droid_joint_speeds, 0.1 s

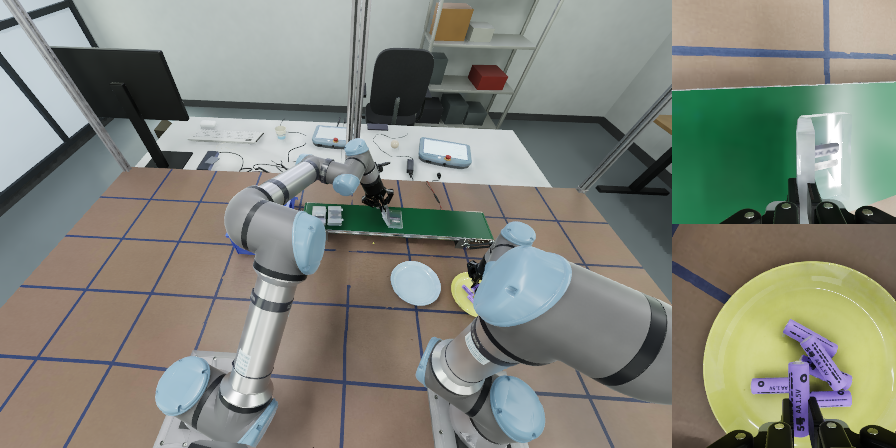R joints 59 -93 138 -138 -91 26, 380 -450 68, 2 -3 -100, -84 -54 0, 14. L joints -110 -135 -63 -63 66 -21, 678 -130 134, -1 -42 -91, -2 -91 42, 9. Camera -115 29 936, 66 3 -75, 6 -100 2

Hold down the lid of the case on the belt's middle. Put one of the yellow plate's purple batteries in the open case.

[0.05, 0.05, -0.11, 0.04, 0.02, 0.09, 1.00, 0.00, 0.00, 0.00, 0.00, 0.00, 0.00, 0.99]
